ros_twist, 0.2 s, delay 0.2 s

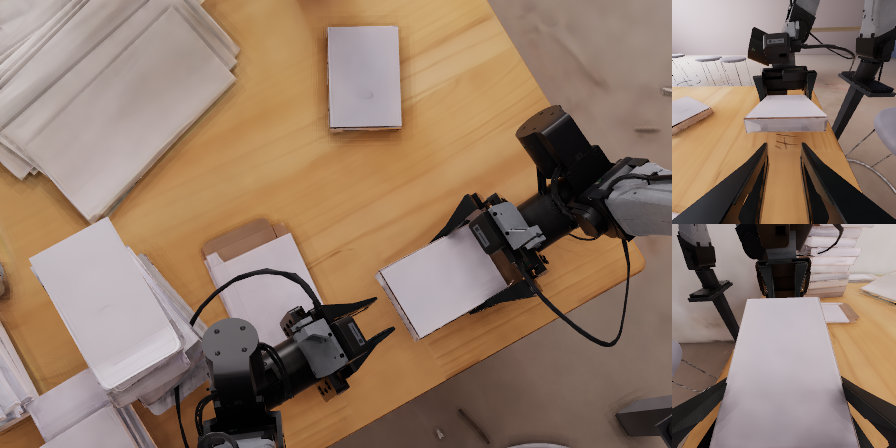R 300 -102 43, -1 95 -32, 100 0 -3, 86. L 305 11 66, 0 -97 -23, -100 0 -1, 35. Camera 206 120 1264, 17 -11 -98, -52 -86 0

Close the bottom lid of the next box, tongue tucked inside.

right_twist: {linear: {x: -0.001, y: 0.000, z: -0.002}, angular: {x: 0.00, y: 0.00, z: 0.00}}
right_gripper: {position: 0.084}
left_twist: {linear: {x: 0.000, y: -0.002, z: 0.000}, angular: {x: 0.00, y: 0.00, z: 0.00}}
left_gripper: {position: 0.035}
